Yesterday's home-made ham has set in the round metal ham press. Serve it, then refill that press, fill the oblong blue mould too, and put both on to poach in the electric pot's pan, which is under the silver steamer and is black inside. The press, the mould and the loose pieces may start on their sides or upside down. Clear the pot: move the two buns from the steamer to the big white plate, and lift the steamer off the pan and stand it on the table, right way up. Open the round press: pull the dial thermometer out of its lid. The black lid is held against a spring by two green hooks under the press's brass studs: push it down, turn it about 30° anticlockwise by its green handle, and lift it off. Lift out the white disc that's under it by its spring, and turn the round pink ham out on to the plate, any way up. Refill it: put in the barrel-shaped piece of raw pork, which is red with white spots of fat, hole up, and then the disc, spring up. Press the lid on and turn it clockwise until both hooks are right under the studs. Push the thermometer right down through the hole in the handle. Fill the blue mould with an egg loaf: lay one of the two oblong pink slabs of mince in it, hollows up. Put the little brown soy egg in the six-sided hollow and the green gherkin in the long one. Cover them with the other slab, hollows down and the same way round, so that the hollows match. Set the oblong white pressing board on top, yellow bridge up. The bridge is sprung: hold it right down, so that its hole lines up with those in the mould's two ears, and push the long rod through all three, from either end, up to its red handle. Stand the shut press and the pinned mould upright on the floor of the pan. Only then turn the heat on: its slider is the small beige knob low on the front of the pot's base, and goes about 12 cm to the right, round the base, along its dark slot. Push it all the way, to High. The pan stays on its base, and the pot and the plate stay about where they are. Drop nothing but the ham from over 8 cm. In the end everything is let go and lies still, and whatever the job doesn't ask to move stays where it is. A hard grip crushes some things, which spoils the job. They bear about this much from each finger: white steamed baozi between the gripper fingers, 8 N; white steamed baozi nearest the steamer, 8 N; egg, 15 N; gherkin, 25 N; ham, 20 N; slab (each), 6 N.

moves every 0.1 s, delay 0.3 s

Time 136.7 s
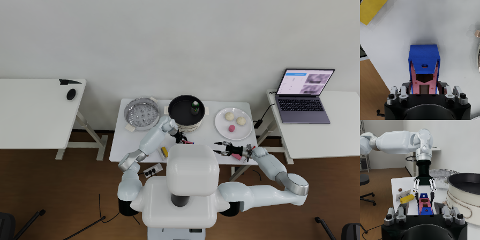C559 R555814381407526527528499596056e634738294 L511849401550586487525500597049e422789338

L499500500500500500506
hold
hold
hold
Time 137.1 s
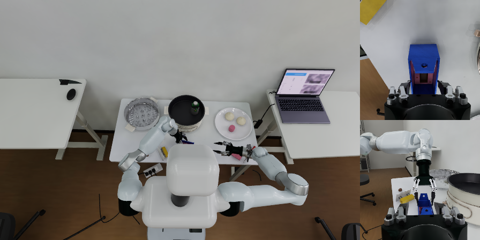C559 R555814381407526527528499596056e634738294 L511848402551585487525500597056e422789338

L498492500
L496484500
L492469503501501500500
L489459503502502500500
L480463501506508502485
